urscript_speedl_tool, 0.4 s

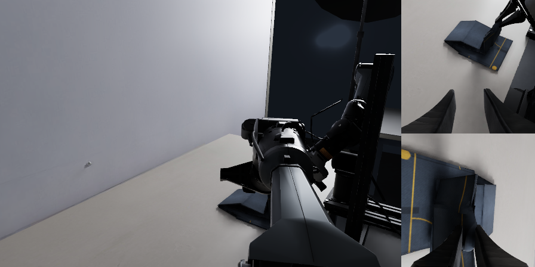R 250 401 797, -67 74 11, -64 -65 41, 12. L 123 280 544, 8 64 76, 99 0 -11, 29. Camera 513, 0 30 95, 100 0 0

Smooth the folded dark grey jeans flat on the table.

speedl(in_tool([0.001, -0.094, 0.009, -0.02, 0.00, 0.01]), a=5) # right
rq_move(229) # right
speedl(in_tool([0.000, 0.000, 0.000, 0.00, 0.00, 0.00]), a=5) # left
rq_move(177) # left
